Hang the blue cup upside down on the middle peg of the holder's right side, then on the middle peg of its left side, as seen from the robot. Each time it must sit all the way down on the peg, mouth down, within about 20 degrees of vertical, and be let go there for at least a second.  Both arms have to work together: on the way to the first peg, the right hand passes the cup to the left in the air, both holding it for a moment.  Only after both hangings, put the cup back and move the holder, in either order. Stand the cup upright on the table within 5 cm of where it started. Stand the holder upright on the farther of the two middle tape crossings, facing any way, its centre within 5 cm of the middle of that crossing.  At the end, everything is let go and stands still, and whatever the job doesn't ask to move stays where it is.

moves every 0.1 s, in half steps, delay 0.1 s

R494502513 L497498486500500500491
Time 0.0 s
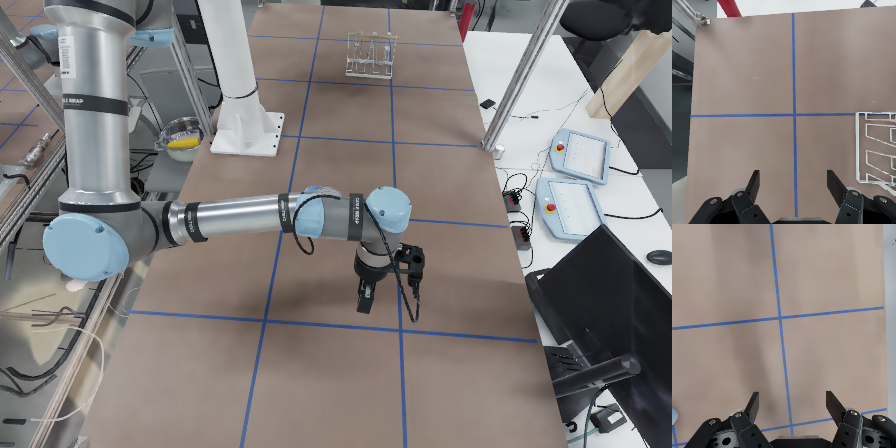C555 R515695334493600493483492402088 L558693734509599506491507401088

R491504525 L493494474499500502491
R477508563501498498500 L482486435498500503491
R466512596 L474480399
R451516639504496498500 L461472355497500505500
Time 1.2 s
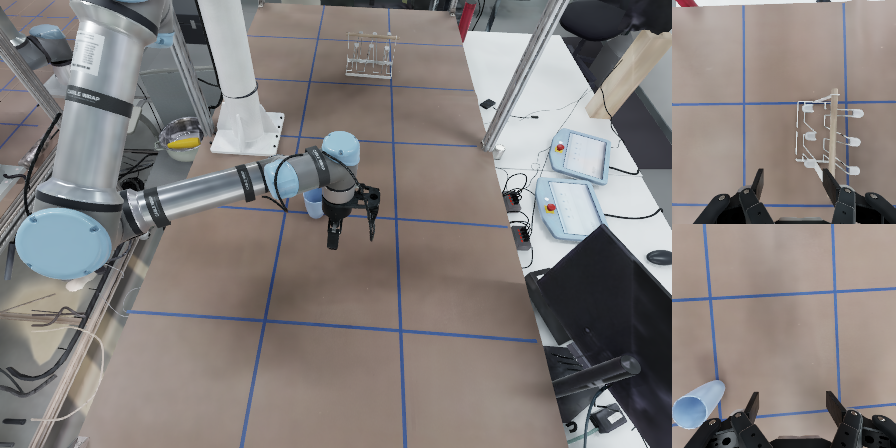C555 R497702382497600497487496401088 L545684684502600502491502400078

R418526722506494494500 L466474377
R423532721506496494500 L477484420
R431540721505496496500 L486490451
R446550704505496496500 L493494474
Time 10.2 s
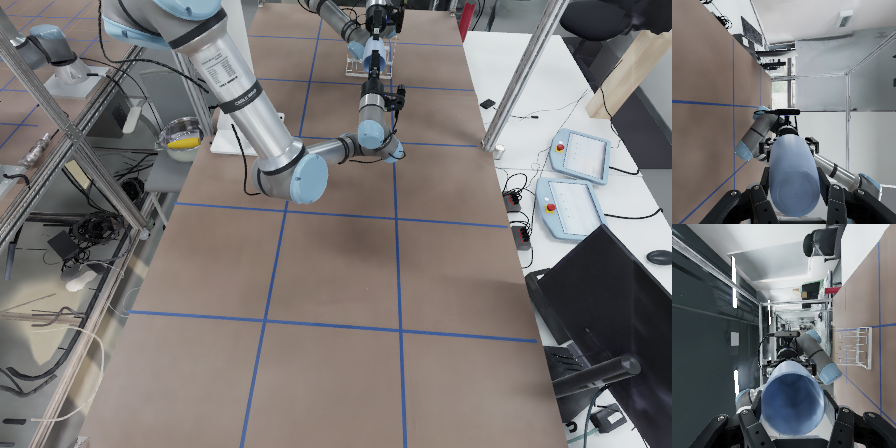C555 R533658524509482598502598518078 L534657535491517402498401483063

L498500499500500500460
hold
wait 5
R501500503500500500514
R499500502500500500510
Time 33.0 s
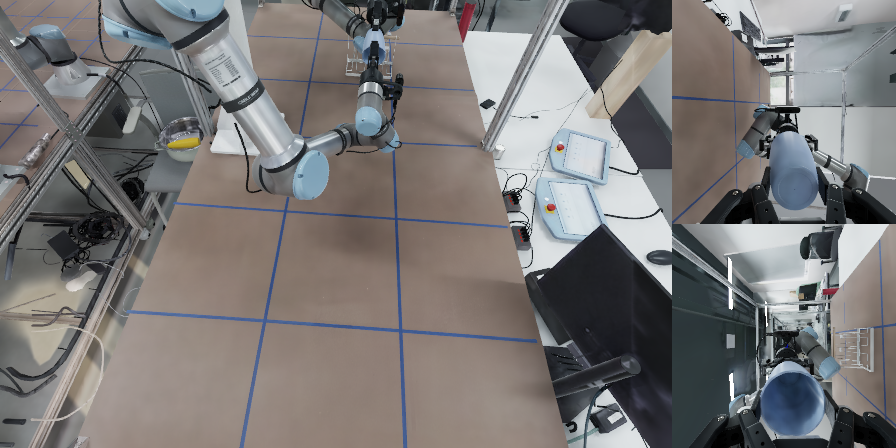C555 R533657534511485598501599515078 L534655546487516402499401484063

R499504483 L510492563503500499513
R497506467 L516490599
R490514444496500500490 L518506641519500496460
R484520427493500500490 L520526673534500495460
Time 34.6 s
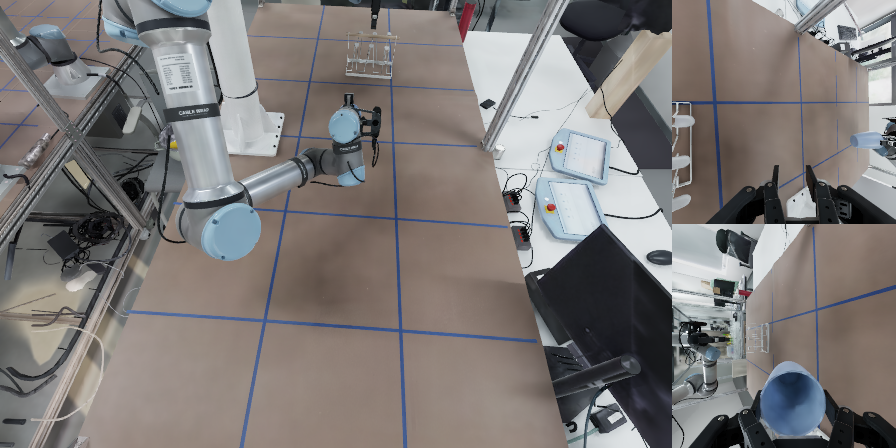C555 R511688487509557582495582443078 L541678617492582443489442419038

R404624322400500509490 L513586706579500490500
R396630312397498511490 L511588717584502491500
R393632306394498512490 L508582703578502492500
R390632302395498513490 L506572687571502492500
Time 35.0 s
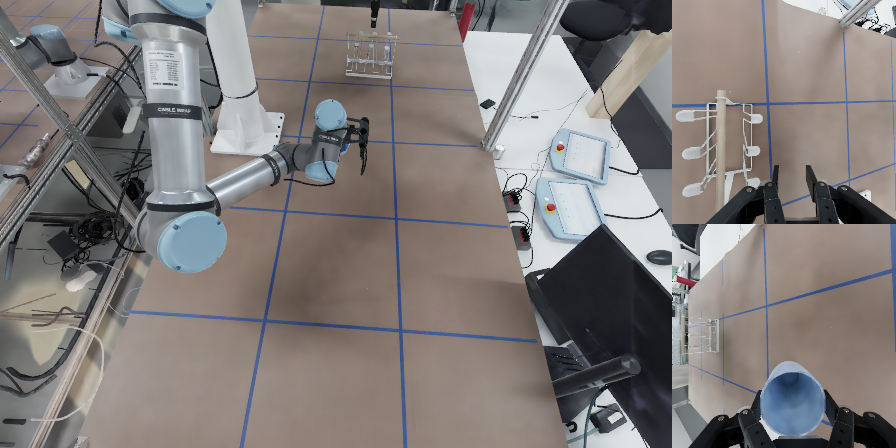C555 R501703468508584553492554416078 L544688640497595470488470405038

R398620316404498511490 L503556646555502494500
R407608329414498510490 L502542610540502497500
R427582365432498507490 L500526571525502497500
R444562397450498504490 L501516540515502498500
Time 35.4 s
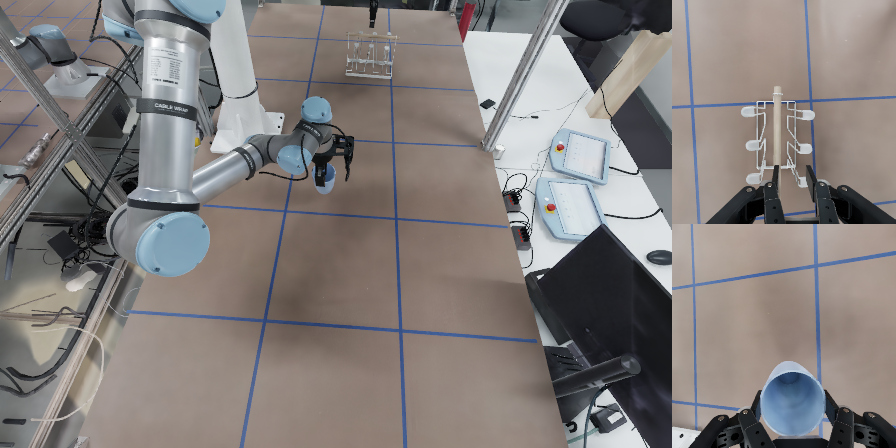C555 R489719446503599516490516402078 L545696659499600495487495401038

R464538433467498503490 L501508522507500500500
R478522460483500501490 L501504510
R488510478490500501490 L500502504
R495504490
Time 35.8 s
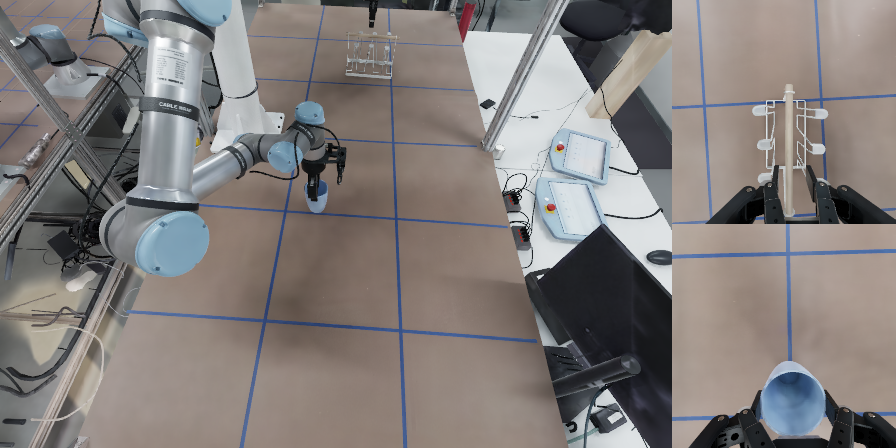C555 R484725436502600499491499400078 L545697662500600499487499401038

R496500495
hold
hold
hold
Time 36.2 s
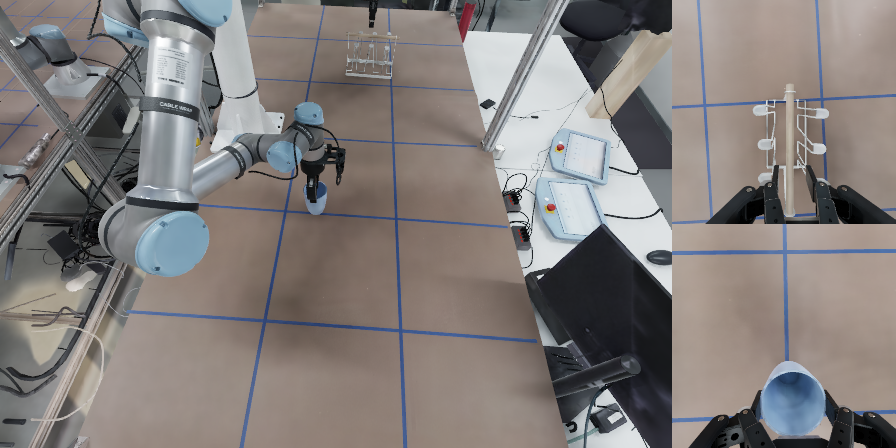C555 R483725435502600498491498400078 L545697663500600500487500401038

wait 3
R501514503 L504512500
R501526503 L507522500
R501536503 L513544499
R501542503 L515562498
R501540503 L514572497
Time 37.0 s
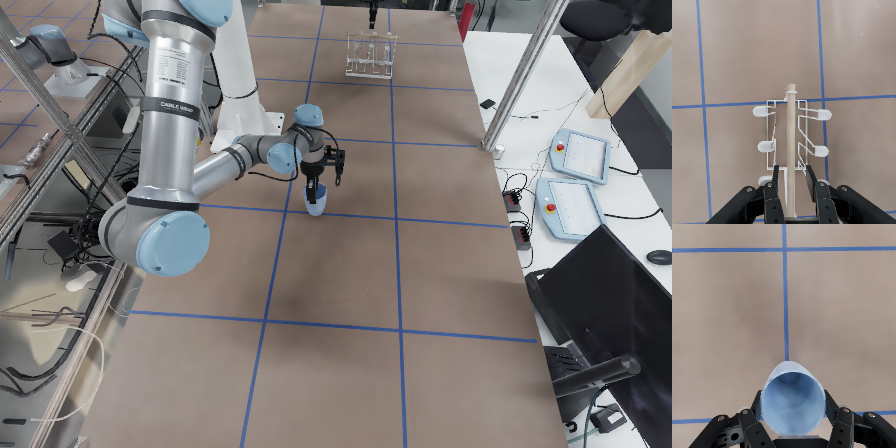C555 R483727435501600498491498400078 L545700663499600500487500401038

R502534501 L509576496
R502524501 L507566497
R502516501 L502554497
R502510501500500500514 L501538498
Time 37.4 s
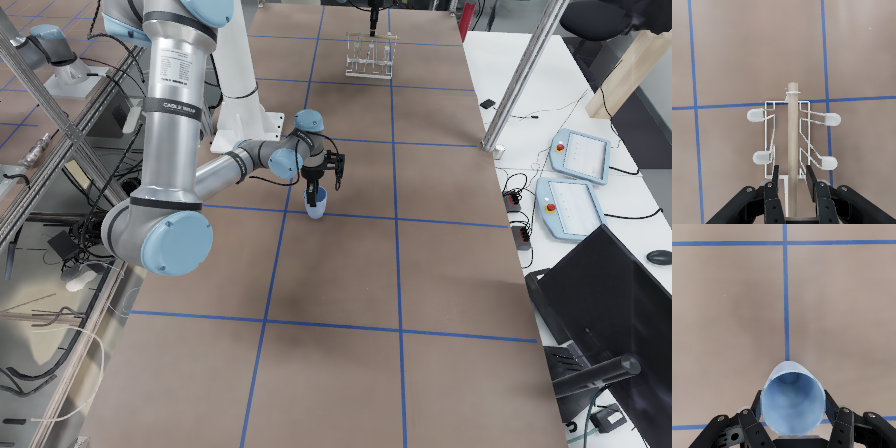C555 R483731435501600498491498400078 L547708663500600500487500401038

R502506501500500500510 L498524499
R502504501500500500510 L498512499
R502502501500500500510 L498506499
R500502500500500500510
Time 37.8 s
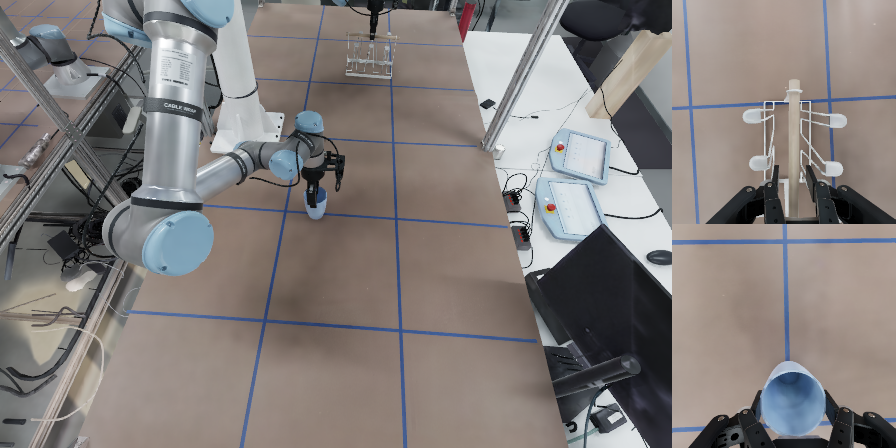C555 R483732436501600498491498400083 L547711663500600500487500401038

hold
hold
hold
R500486500 L500500500500500500462
R500474500 L500500500500500500462
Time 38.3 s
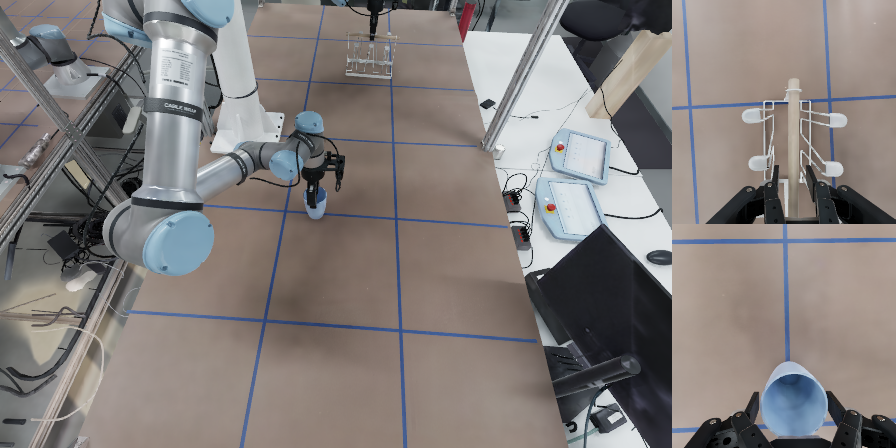C555 R483732436501600498491498400087 L547712663500600500487500401039

R498438499 L500500500500500500462
R500406496
R498378477 L500484500500500500478
R496358457 L500470500500500500486
